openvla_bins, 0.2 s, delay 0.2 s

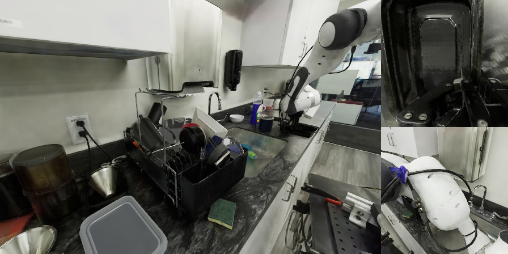R 696 14 986, 32 77 54, -71 58 -40, 14. Camera 402, -1 -94 -34

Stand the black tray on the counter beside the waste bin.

127 128 127 128 128 128 93
